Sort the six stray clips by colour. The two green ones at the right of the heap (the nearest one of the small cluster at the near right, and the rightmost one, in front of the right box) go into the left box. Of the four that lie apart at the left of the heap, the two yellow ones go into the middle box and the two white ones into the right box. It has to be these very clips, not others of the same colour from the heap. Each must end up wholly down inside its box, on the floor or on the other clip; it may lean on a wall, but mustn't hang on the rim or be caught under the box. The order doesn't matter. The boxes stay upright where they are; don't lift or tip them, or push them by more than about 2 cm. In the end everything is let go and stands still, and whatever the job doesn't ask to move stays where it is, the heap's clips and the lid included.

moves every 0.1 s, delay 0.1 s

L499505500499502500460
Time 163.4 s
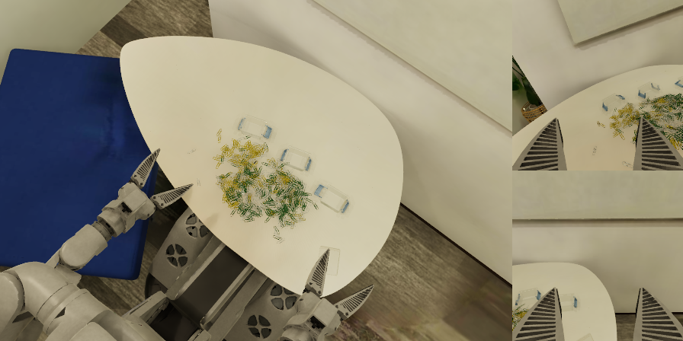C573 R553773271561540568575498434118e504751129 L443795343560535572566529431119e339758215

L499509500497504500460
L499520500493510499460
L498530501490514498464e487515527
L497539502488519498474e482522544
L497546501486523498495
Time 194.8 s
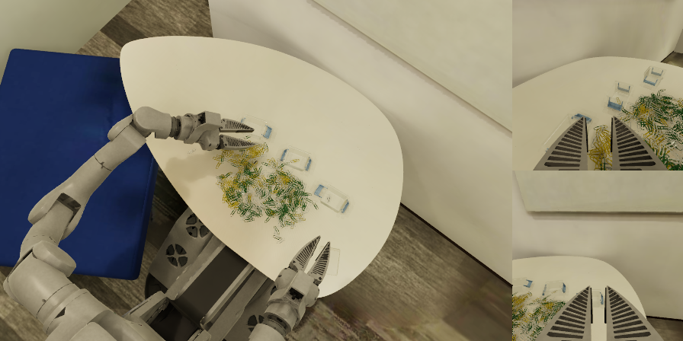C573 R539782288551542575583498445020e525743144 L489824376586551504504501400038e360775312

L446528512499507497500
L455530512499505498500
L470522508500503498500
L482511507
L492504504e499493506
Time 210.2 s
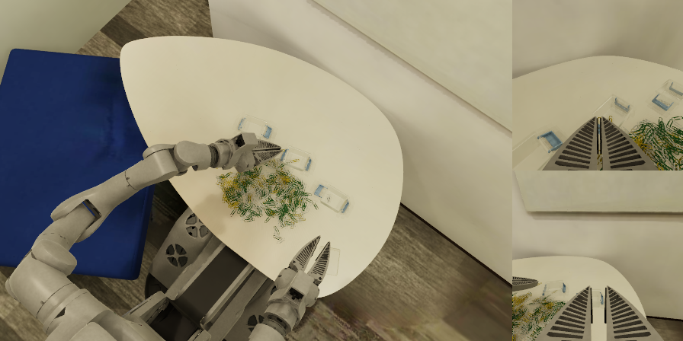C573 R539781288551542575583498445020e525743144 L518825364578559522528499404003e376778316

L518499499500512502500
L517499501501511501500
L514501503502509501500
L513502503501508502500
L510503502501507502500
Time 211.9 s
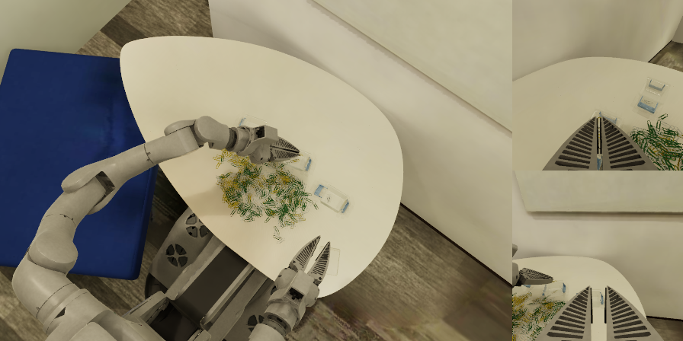C573 R539781288551542575583498445020e525743144 L530827362579561502504499400003e386767329

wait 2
L500505500
L500510500
L499514499
L499516498
L499512498
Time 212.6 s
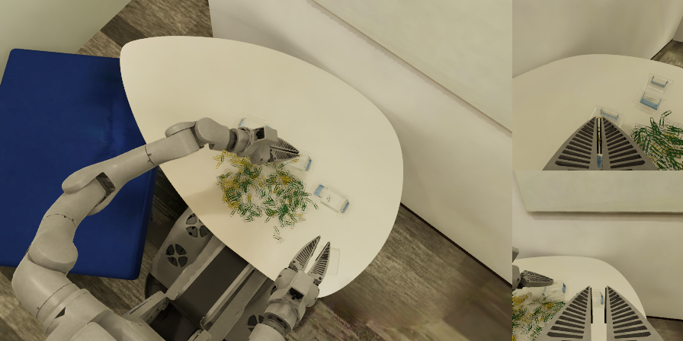C573 R539781288551542575583498445020e525743144 L530832362579561503504500400003e386768328

L500508498
L500504499500501500510
L500502499500501500510
L500500501500500500506
hold
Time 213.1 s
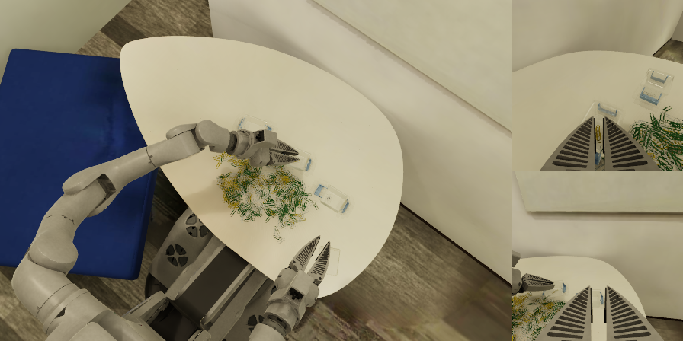C573 R539781288551542575583498445020e525743144 L530834361579561502503499400012e386768328

hold
hold
L500496501
L500492501
L496484501500499499500
L492479501
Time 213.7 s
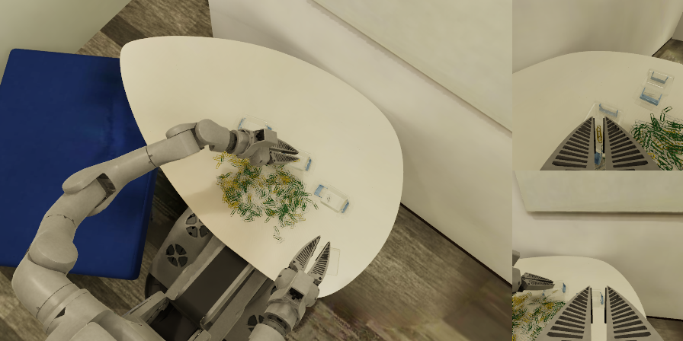C573 R539781288551542575583498445020e525743144 L529829363579561503503500400013e383768327

L481485499500497499507
L472489500500495499507
L461500498499494499500
L455507498499493499500
L446516496499492499500
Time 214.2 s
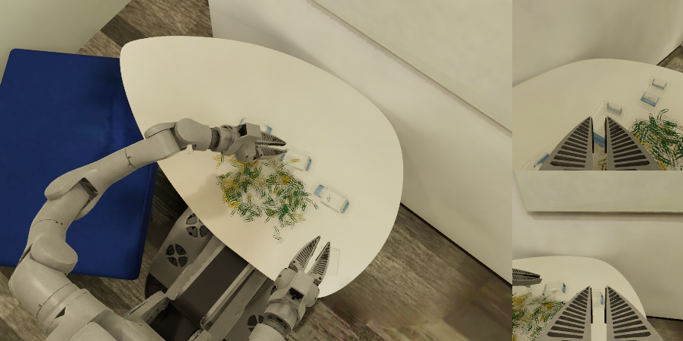C573 R539781288551542575583498445020e525743144 L515823366581558511513501401019e370769321

L441518496499491498500e449512460
L435521494499490498500e447510452
L432523494499490498500
L431524493499490498500
L431523493499489498500
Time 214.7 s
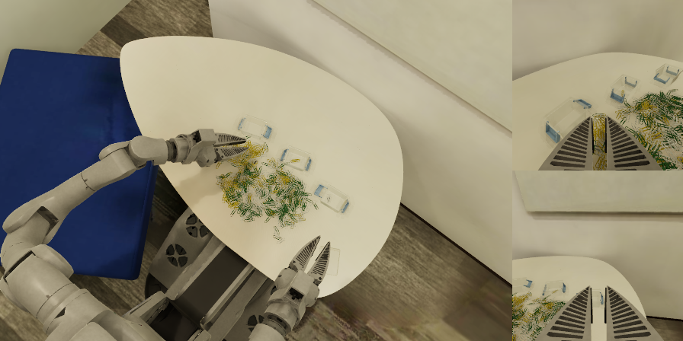C573 R539781288551542575583498445020e525743144 L480828370580552529534502406019e343771298

L431522492499489498500
L430521494499489497500
L436519495499490498500
L444518495499491498500
L461513496500494499500e491498466
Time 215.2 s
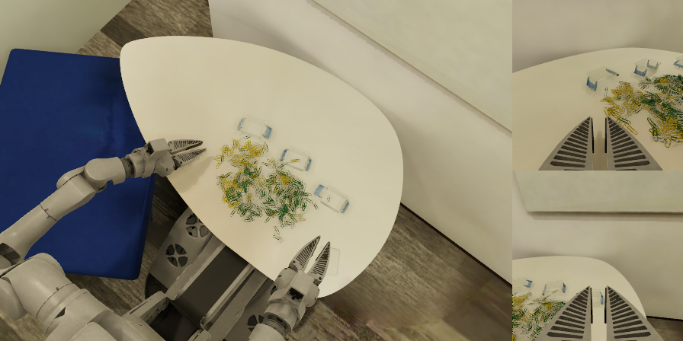C573 R539781288551542575583498445020e525743144 L450835371576548543549500413019e329768278

L474510497499496499500e496500477
L488504498
L495502499
hold
hold
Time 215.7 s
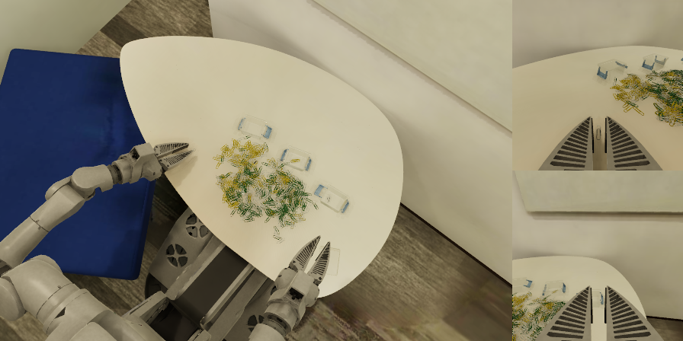C573 R539781288551542575583498445020e525743144 L445837371575548545552500414019e327768271

hold
L499504499
L499509499
L500512498
L500510500
L501507500
L501504500
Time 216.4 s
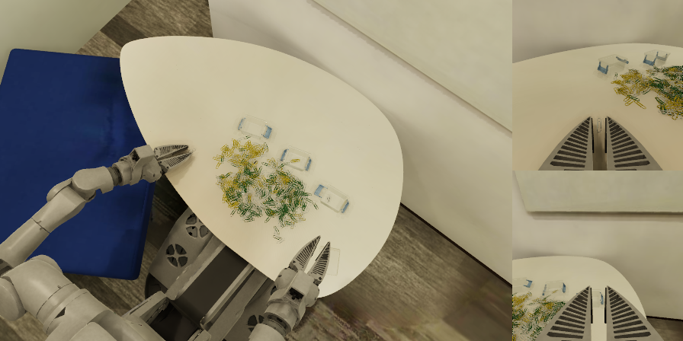C573 R539781288551542575583498445020e525743144 L444841371575548545552499415019e328769271

L502503500
L502503500
L501502500
hold
hold
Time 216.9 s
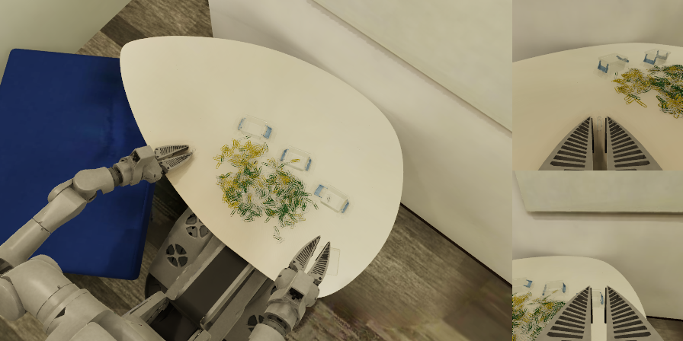C573 R539781288551542575583498445020e525743144 L445842371575548545552499414019e328769271

hold
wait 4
L501501499500500501488
L501502499500500501488
L502501498
L501501499500500500505
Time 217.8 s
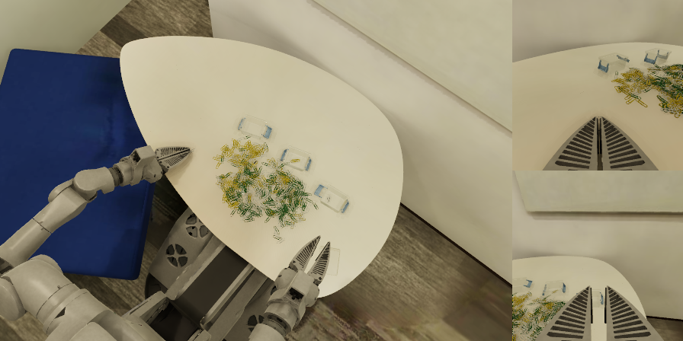C573 R539781288551542575583498445020e525743144 L445842371575548546552500415002e328769271

hold
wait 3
L500498499
L500495499
L500490499
L500485500
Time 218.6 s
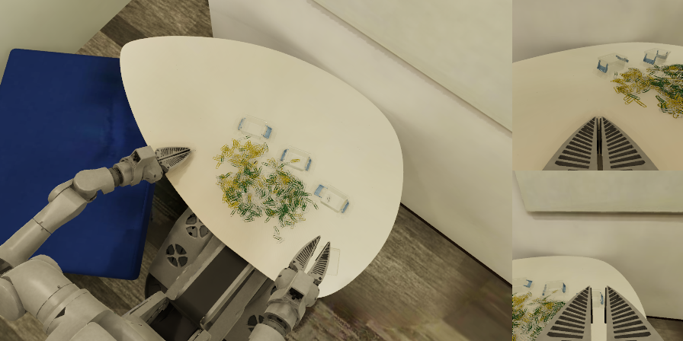C573 R539781288551542575583498445020e525743144 L445840370575548545552500414003e328769271

L500488500
L500492500
L500495501
L500497501
L499498501
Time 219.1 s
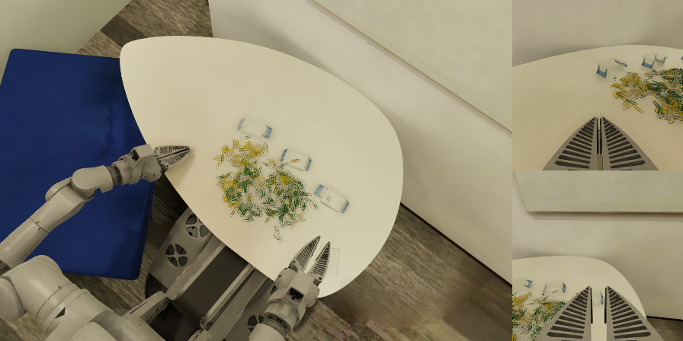C573 R539781288551542575583498445020e525743144 L445838370575548545552500414003e327768270

L500497501
L500497501
hold
hold
hold
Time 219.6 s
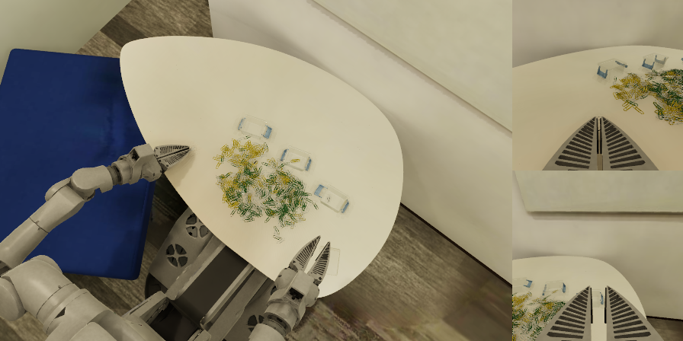C573 R539781288551542575583498445020e525743144 L445837371575548546552500415003e327768272

hold
L503500499
L506499498500502501500
L516498494499504501500
L525496492499506501500
L534494489499508501500
L540493487499510502500
